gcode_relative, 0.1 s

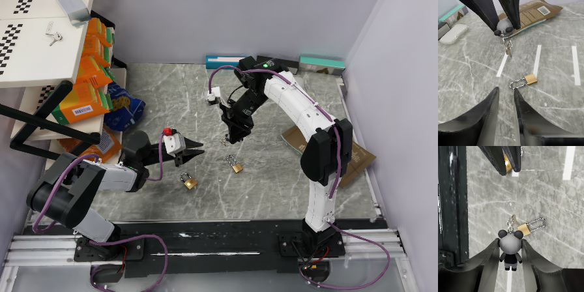R 287 -59 190, -25 58 -77, 96 5 -27, 29. L 264 36 157, 23 -97 1, -95 -23 -20, 18. Camera -202 26 943, 51 -5 -86, -3 -100 4

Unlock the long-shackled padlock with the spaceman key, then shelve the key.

T1 G91 G1 X0.3 Y0.4 Z0.4 A0.2 B-0.1 C0.1 S18.8
T2 G91 G1 X-0.4 Y0.0 Z-0.1 A0.2 B0.1 C0.0 S16.9
